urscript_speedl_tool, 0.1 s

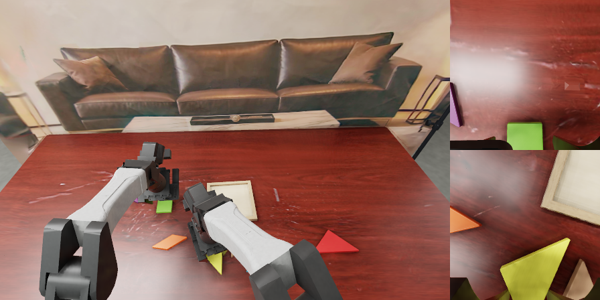R -37 683 299, -9 97 24, 93 0 37, 47. L -214 672 478, -3 87 49, 100 0 7, 74. Camera 702, -1 68 73, 100 1 0

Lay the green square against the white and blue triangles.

speedl(in_tool([0.000, 0.000, 0.000, 0.00, 0.00, 0.00]), a=5) # right
rq_move(132) # right
speedl(in_tool([0.000, 0.000, 0.000, 0.02, -0.03, 0.01]), a=5) # left
rq_move(1) # left
